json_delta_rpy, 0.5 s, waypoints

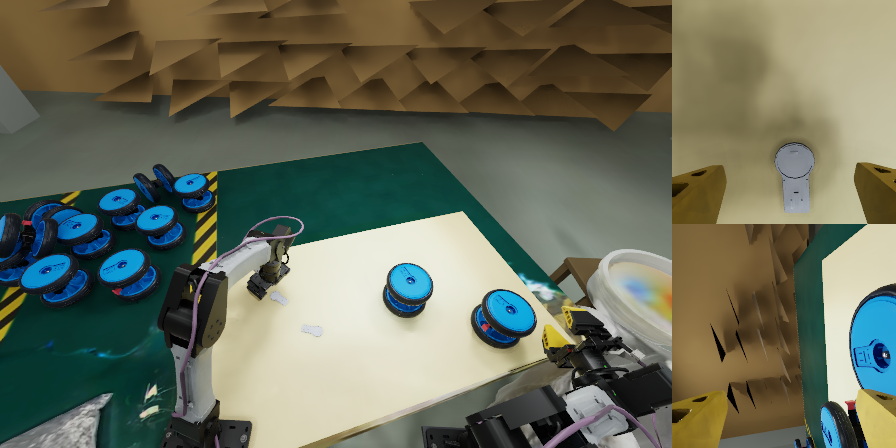R 226 -506 224, 99 3 -15, -15 2 -99, 72. L 385 235 60, 11 22 -97, 84 -54 -3, 72. Camera -71 19 842, 68 1 -73, 3 -100 2

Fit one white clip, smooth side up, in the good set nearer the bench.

{"right": {"position": {"x": -0.8, "y": -0.7, "z": 0.0}, "rotation": {"roll": -0.2, "pitch": -0.3, "yaw": -0.2}}, "left": {"position": {"x": 5.5, "y": -14.8, "z": -20.0}, "rotation": {"roll": -1.6, "pitch": -2.9, "yaw": 2.5}, "grip": 0.55}}
